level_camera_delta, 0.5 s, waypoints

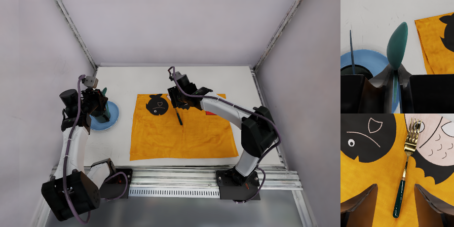R 30 714 480, -36 71 60, 88 5 48, 45. L -319 640 446, 21 38 90, 98 -4 -21, 6. Camera 850, 0 87 49, 100 0 0

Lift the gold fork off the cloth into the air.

R511520505491506494501 L486489498500501504494
